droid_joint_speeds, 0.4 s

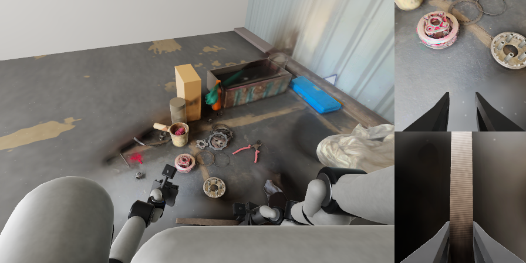R joints -19 3 11 -4 -76 -39 -30, 348 -109 49, 2 58 -81, 100 -7 -2, 23. L joints 23 24 -9 -99 -1 18 -17, 463 156 138, 67 -34 -66, -45 -89 0, 27. Torso joints 149. Base. Camera 63 61 868, 70 0 -71, 0 -100 0

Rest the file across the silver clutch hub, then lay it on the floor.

[-0.07, -0.08, 0.16, -0.22, 0.16, 0.18, -0.29, 1.00, -0.02, -0.04, -0.02, 0.06, -0.04, -0.02, 0.01, 0.68, 0.000, 0.000, 0.000, 0.000]
